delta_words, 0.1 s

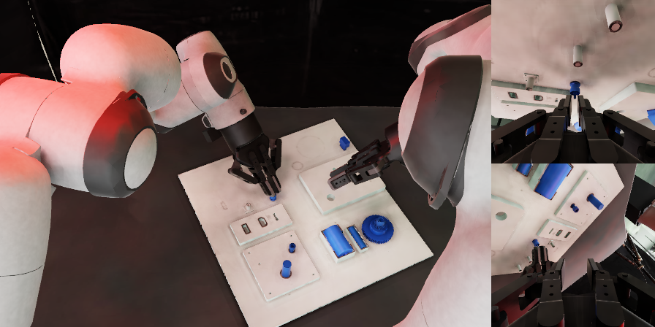R 168 795 555, -79 60 -14, -26 -53 -81, 28. L 51 917 618, 46 70 -54, 76 0 65, 9. Camera 961, 0 81 59, 100 0 0

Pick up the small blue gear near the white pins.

R right 0 tipaway 0 close 1 L up 3 close 9
